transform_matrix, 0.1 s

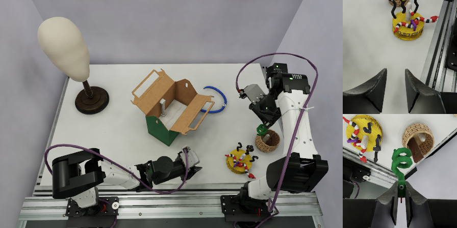R 244 -366 236, 15 -5 -99, 64 -76 13, 10. L 136 -113 109, 37 -90 -21, -93 -38 -1, 30. Camera -154 3 952, 53 -1 -85, -1 -100 1
right matrix: 0.755 0.640 0.147 0.244 0.652 -0.757 -0.051 -0.366 0.079 0.134 -0.988 0.236; gripper: 0.010
left matrix: 0.072 -0.926 0.371 0.136 -0.199 -0.378 -0.904 -0.113 0.977 -0.009 -0.211 0.109; gripper: 0.030

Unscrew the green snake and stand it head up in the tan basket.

right matrix: 0.882 0.442 0.162 0.275 0.454 -0.890 -0.044 -0.379 0.125 0.112 -0.986 0.241; gripper: 0.000
left matrix: 0.071 -0.926 0.372 0.136 -0.199 -0.378 -0.904 -0.113 0.977 -0.009 -0.211 0.109
